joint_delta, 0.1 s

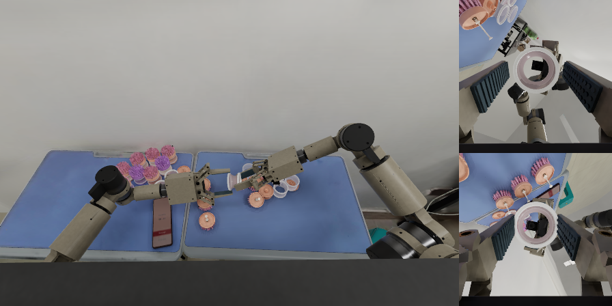R joints 138 -98 56 67 71 -78 -25, 399 -34 155, -10 85 -51, -89 15 43, 47. L joints -96 -104 108 -77 -82 63 -33, 401 -3 149, 11 -99 4, 60 10 79, 63. Base. Head 0 53. Camera 78 0 721, 60 -1 -80, -1 -100 0

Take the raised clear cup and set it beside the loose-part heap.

R505503501500505491500486 L502504499494498503499501 B500500500 E500499
